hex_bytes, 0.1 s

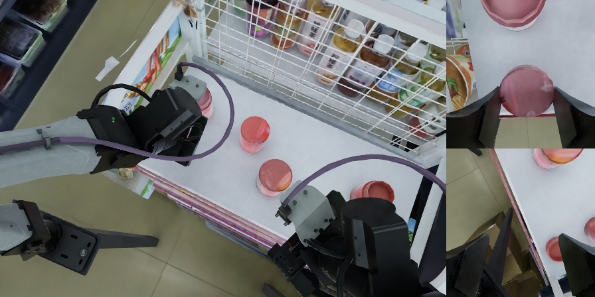R 143 581 5, -33 85 42, 75 -3 67, 86. L -95 662 212, 26 85 46, 88 -1 -47, 62. Camera 732, 0 96 28, 100 0 0

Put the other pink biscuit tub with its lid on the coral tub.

8008008008008008000008C980E78E8378107ABC01
